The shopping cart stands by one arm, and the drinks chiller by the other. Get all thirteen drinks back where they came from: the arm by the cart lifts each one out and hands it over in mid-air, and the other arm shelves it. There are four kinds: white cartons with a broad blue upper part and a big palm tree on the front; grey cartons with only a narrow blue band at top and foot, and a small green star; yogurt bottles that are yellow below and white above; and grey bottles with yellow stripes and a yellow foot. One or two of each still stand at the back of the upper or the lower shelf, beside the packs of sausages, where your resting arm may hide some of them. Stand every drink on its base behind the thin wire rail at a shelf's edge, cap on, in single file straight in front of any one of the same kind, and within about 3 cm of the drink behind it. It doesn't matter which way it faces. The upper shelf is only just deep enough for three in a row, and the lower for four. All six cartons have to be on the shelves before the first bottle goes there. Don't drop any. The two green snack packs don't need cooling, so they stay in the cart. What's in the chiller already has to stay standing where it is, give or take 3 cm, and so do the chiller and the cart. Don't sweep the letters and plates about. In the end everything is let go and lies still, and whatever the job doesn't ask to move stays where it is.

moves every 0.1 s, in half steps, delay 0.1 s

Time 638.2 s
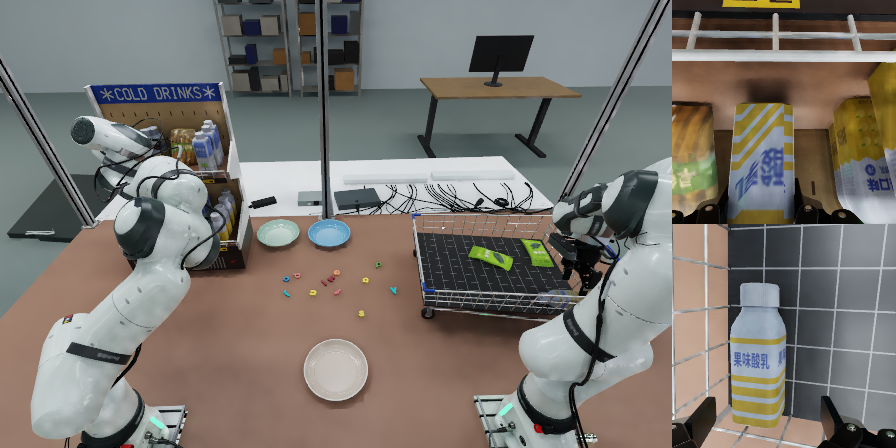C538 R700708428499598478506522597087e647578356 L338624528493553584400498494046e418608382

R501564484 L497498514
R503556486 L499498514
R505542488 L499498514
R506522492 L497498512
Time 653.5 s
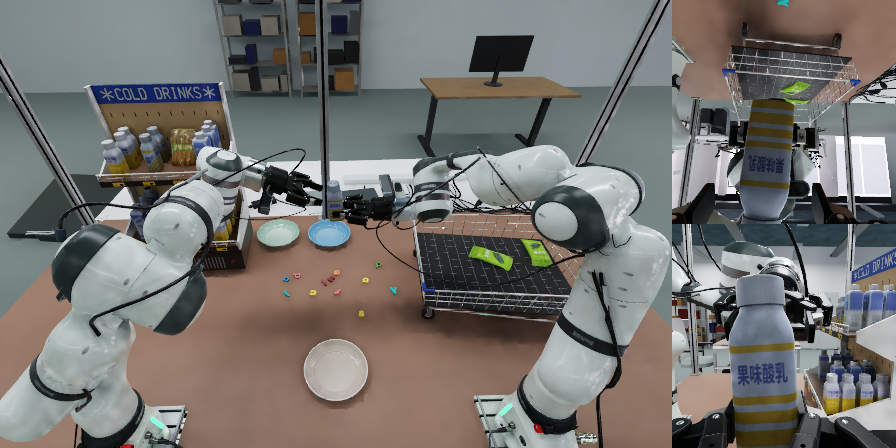C538 R502646458400500497497500600046e618582371 L498633458593536500500500600079e426596338

L574526508514494493500
L545514512512492495500
L523502517510492495500
L511496517508494494500
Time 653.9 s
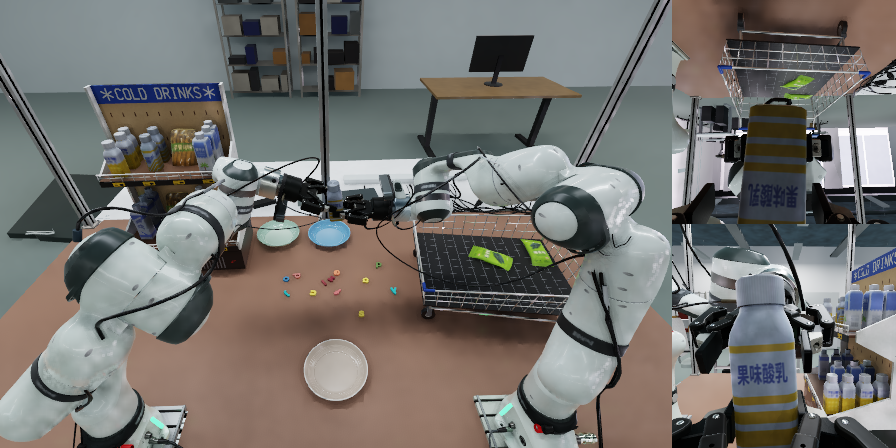C538 R502646458400500497497500600046e618582371 L507637456594534501501497600079e428598338

L507494516508494494500
L507494516508494494460
L507494516508494494460
L507498512506494496460
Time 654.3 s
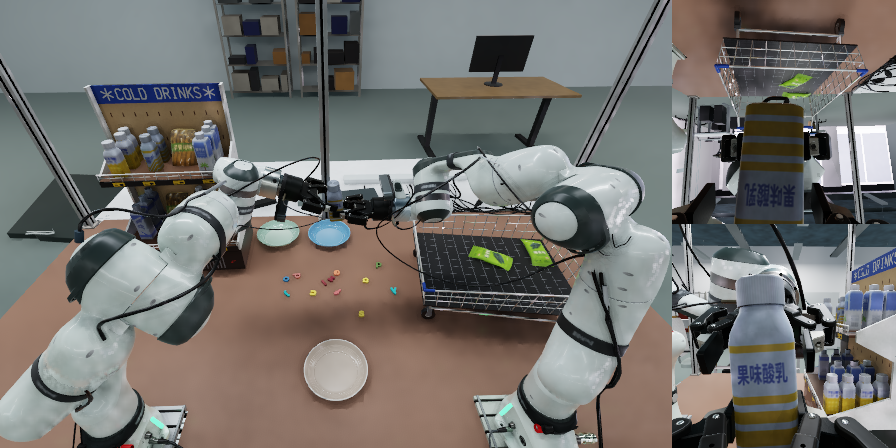C538 R502646458400500497497500600046e618582371 L508636457594533502500495600070e428598338

L506504508504496498460
L506506502502498500460
L504506500502498500460
R496500500498502500534 L504506500502500500460
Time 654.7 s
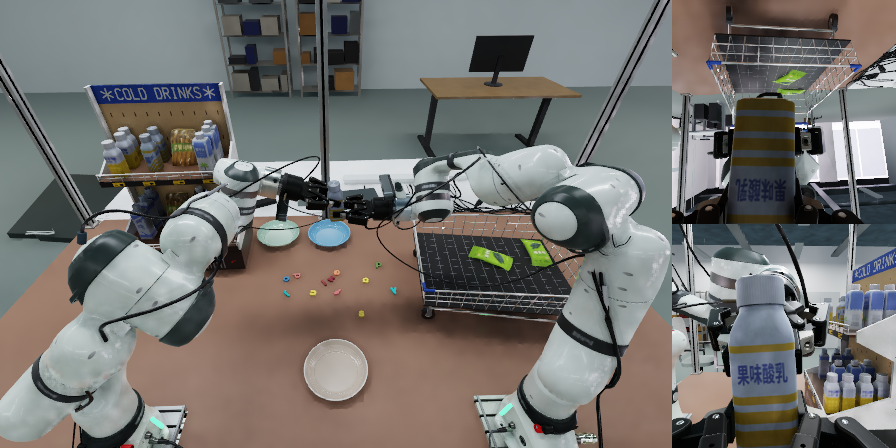C538 R502646459400500497497500600046e618582371 L508636458595532504498494600046e429599337

R496498500498502500534 L502504500
R496498500498502500534 L500504498
R496498498498502500528
R518504499498502500514 L476492499
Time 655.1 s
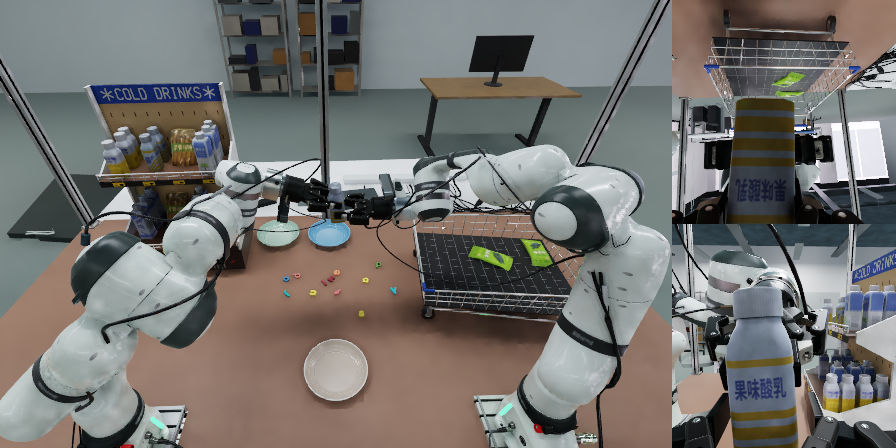C538 R502646459400500497497500600073e618582371 L509638458594533505498492600046e430599337

R540506500 L452486500
R588506500 L404482497498498498490
R632506499 L366482489496498498490
R675504493 L332480488492490502490
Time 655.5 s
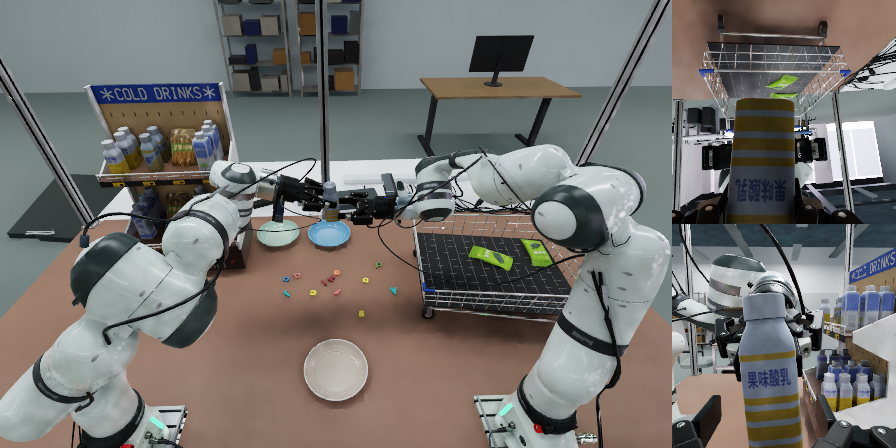C538 R506646460400500497497500600080e619582371 L503637461594532508495491599046e429599336

R695498486 L316482489490482505490
R693492478500500498509 L310480495486470509490
R684492471500500498509 L312482499483462511490
R642494467500498498509 L314484505479454513490
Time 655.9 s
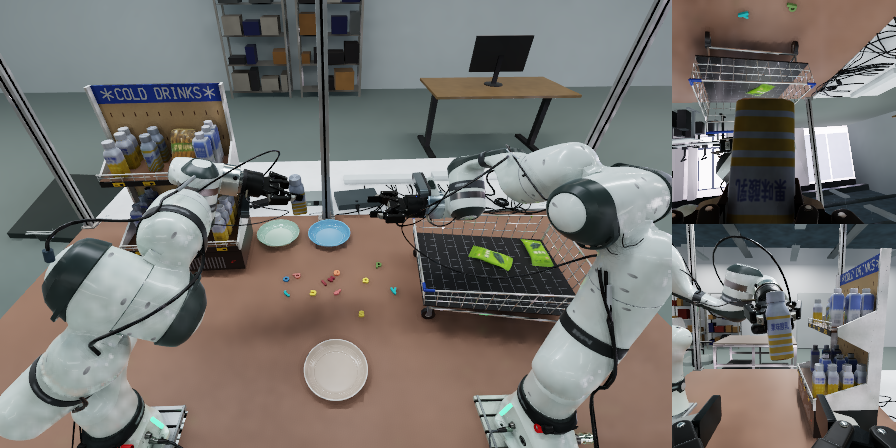C538 R532647464400500498498500600084e627580369 L475632464592534520482491598046e426596332

R608496467 L315490513479448515490
R562500467 L315494517479444515490
R532502470 L313498519481442515490
R513502471 L311500519481440513490
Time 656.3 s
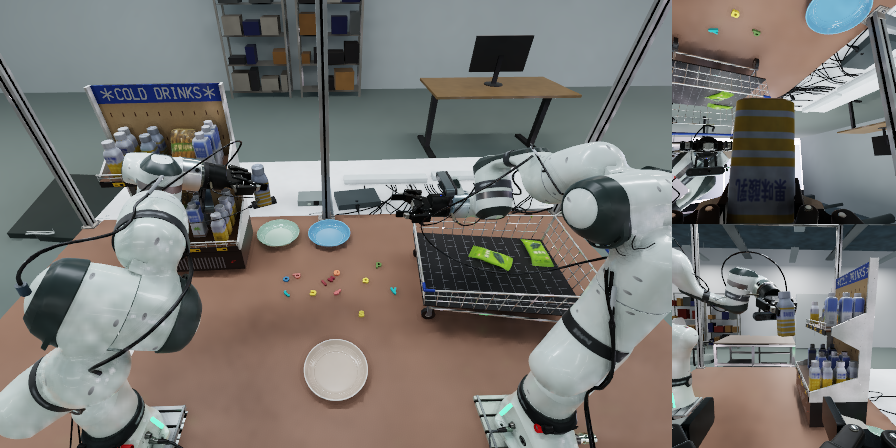C538 R548646463400499499499499600089e632579366 L447626469582538542457495590046e426597326

R509502470 L309500520481438511490
R511502473 L305502524482438509490
R511502473 L300502526484438507490
R511500477 L298502528484438505490
